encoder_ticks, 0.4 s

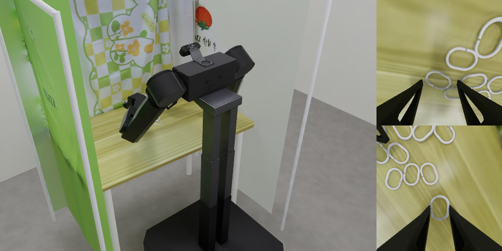R joints -32 20 30 -70 -32 37 71, 604 -144 45, 20 28 -94, 83 -56 1, 37. L joints 35 -8 -48 68 33 47 -85, 585 85 16, 5 -2 -100, 13 -99 3, 69. Torso joints 55. Base. Camera -985 940 1216, 65 -51 -56, -61 -79 0
1685,2276,2388,1247,1686,2465,2860,37,2451,1961,1500,2826,2425,2583,1083,69,55,0,0,2048

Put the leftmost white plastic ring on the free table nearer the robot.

1685,2276,2388,1247,1686,2465,2860,27,2465,1949,1468,2819,2446,2594,1103,69,55,0,0,2048
